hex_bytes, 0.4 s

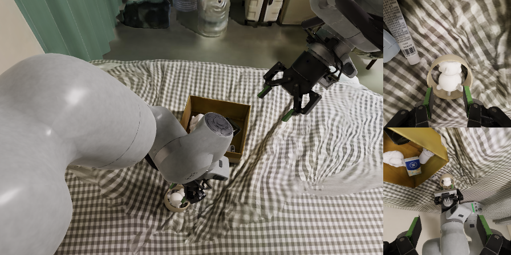R 214 550 426, -54 77 -34, 53 -1 -85, 88. L -37 778 276, -28 96 -10, 63 11 -77, 49. Camera 834, 0 83 55, 100 0 0

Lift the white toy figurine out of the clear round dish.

7F68057FF7F97FE8060028068048EE8157EF7FB702
